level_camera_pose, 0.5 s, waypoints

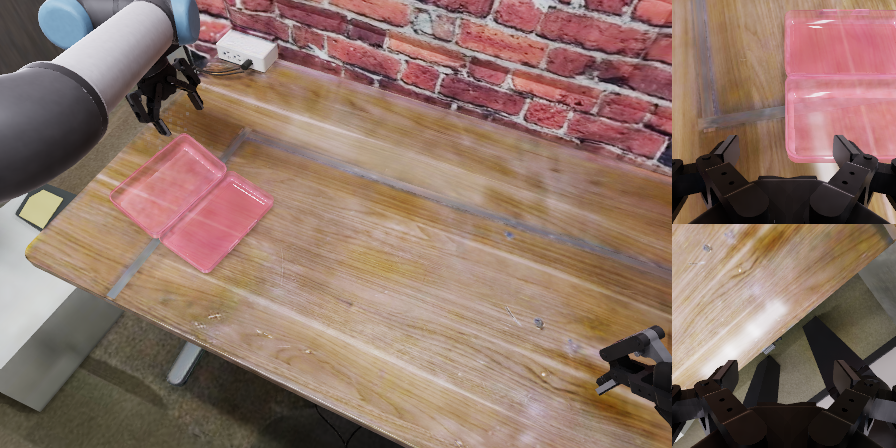R 285 483 97, -3 100 0, 41 1 -91, 85. L -307 680 726, 36 90 -25, -57 0 -83, 84. Camera 793, 0 82 57, 100 0 0
R571621274497600500541501409085 L423670432536590475443500417084

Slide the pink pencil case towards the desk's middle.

R566628289482598503525508404085 L428682428536590475443500418025
